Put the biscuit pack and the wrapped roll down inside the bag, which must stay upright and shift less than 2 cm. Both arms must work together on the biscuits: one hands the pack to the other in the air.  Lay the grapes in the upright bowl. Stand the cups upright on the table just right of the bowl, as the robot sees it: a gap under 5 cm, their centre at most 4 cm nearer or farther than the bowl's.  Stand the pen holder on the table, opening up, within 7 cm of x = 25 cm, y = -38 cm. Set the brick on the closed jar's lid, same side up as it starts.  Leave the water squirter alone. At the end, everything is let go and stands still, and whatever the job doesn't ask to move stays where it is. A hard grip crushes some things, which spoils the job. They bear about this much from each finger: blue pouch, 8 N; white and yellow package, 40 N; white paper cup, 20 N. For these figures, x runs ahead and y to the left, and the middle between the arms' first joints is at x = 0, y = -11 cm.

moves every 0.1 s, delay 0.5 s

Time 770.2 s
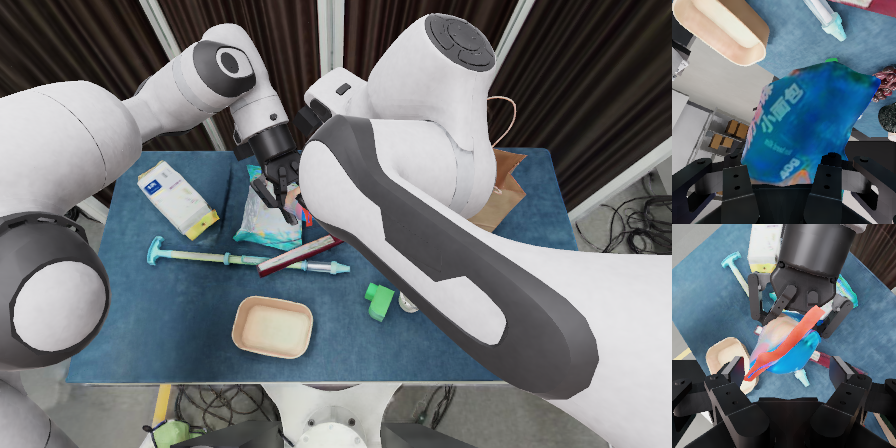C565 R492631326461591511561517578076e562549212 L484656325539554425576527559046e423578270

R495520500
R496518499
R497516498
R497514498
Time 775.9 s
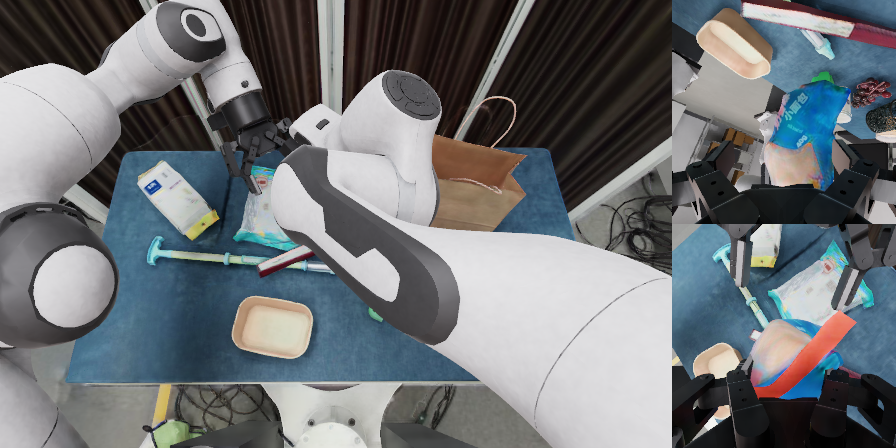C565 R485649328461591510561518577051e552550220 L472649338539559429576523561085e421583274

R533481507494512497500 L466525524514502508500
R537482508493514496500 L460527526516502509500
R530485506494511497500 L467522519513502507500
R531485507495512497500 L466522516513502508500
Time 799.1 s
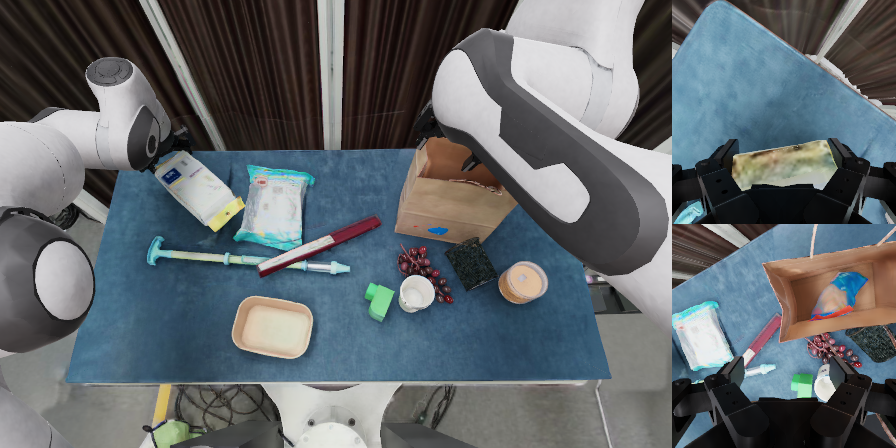C565 R543633341481598509589521459076e559550217 L400693378489599511581502558076e417576268

R470494483505510510500 L533480477489501496490
R468493483504511511500 L535479475488500495490
R465492482504512513500 L540477473486500494490
R472493484504510510500 L532480477488500496490
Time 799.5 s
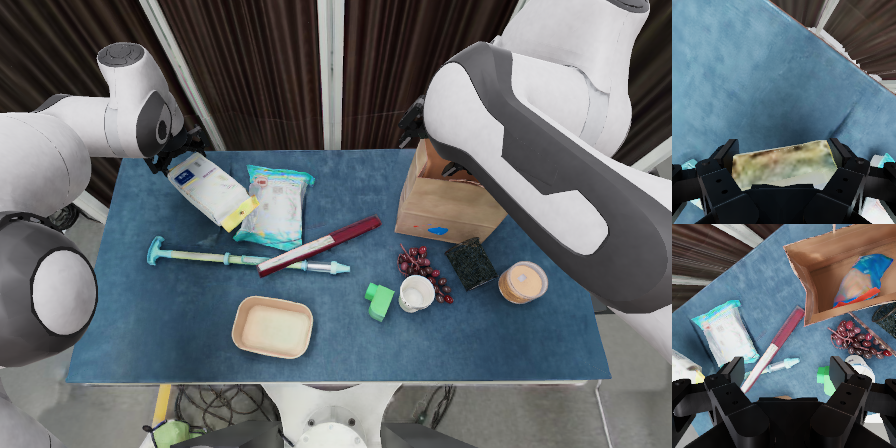C565 R534630339473595514582531452076e561549212 L410689373495600501581504558076e420574266

R471493483504510510500 L533479477488500496490
R470492483503511511500 L535478476487499496490
R466491482503511513500 L540477474486499495490
R473494483503509510500 L532480478489499497490
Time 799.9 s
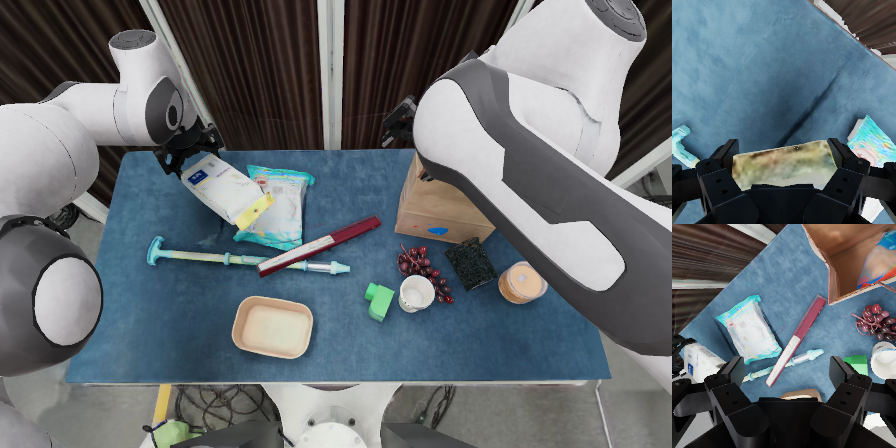C565 R526628337465592519575540446076e563549207 L421685369500600491582505558076e422573265

R472494483503509510500 L533480478488498497490
R471494483502510511500 L535480476487498497490
R469493483502511512500 L536479476486498496490
R473495484502509511500 L531482480488498497490
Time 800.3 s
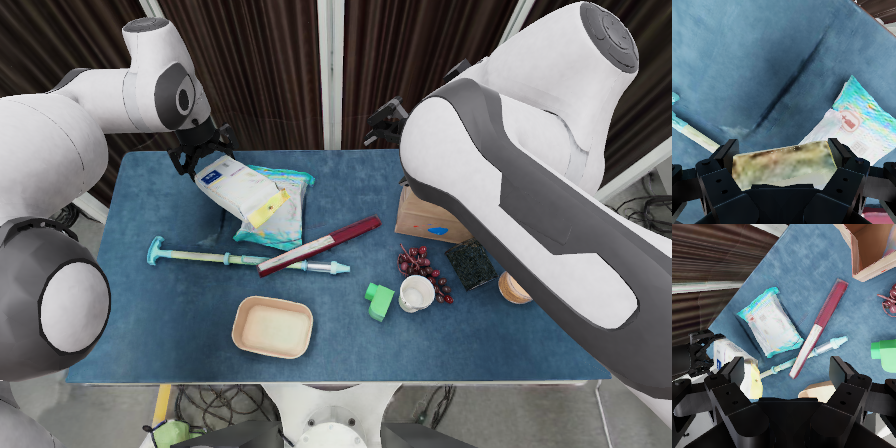C565 R517625334458587524565548441076e565549204 L431681364505598481582507556076e424572265

R476498485502509510500 L528488483489498498490
R480500487501508509500 L524493484490498498490
R482501489501507508500 L521496485490498498490
R485501490501506506500 L518496486491499498490
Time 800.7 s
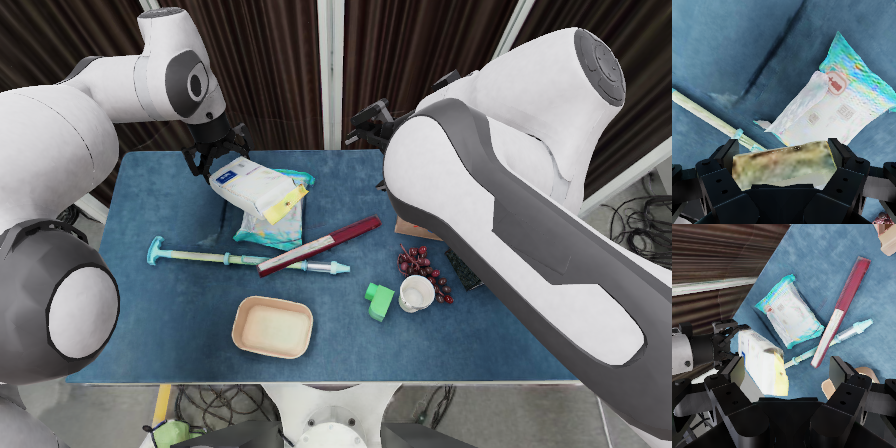C565 R509623332451582529555555438076e566550201 L442676359510595471583508556076e426572265

R487501491501506505500 L515496488492499499490
R489501491501506505500 L513495489493499500490
R490501491501505505500 L512494489493498500490
R491501491501505504500 L512493489493498500490
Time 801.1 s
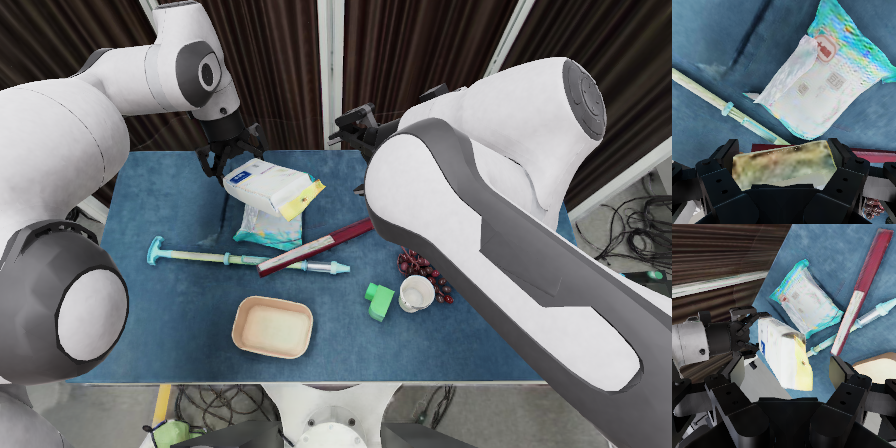C565 R501622330445577532546560435076e567550199 L450673355514592464583509555076e428573266

R491501491501505504500 L512493489493499500490
R492501491501505503500 L511494489493499500490
R494502492501504503500 L508494490494499501490
R496501492501503502500 L505495491495499501490
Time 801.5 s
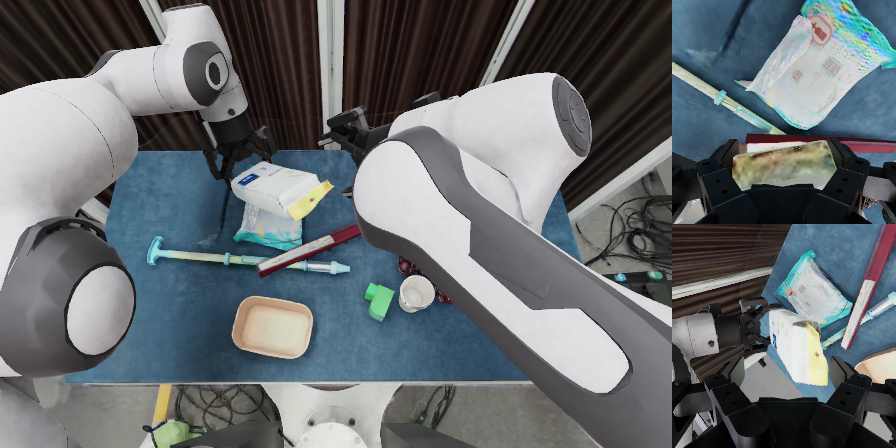C565 R498622330442574534541562433076e567550199 L454674353516590460583510555076e428574267

R498501492501503501500 L503494492496499501490
R500501493501503501500 L503494492496499501490
R500501493501503501500 L502494492496499501490
R500501493501503501500 L502494492496499501490
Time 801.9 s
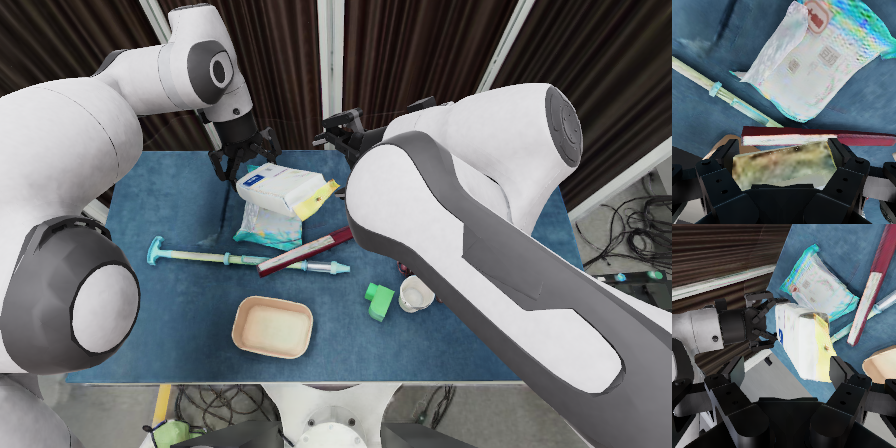C565 R495622329441572535538564433076e567550200 L457674352517589458583510555076e429575268

R499501492 L502495494497499501490
R499500493 L501496496
R500500496 L500498498
hold
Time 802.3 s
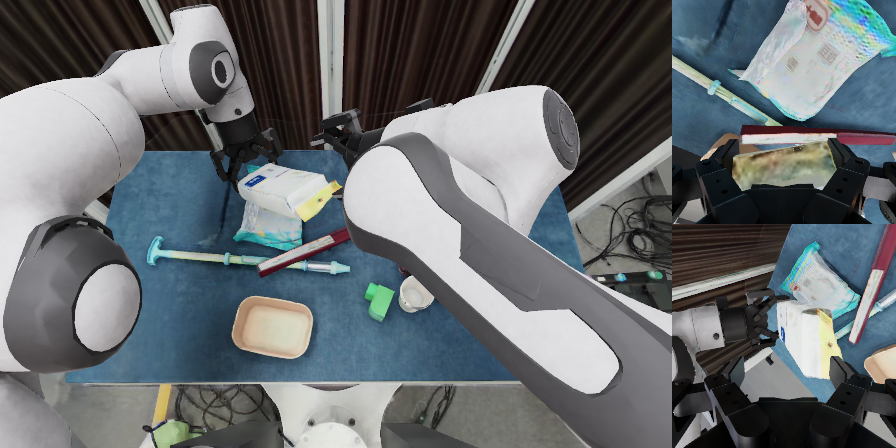C565 R495622329441572536537564432076e568550200 L457674352517589457583510555076e429575268

hold
hold
R500501502
R500501502
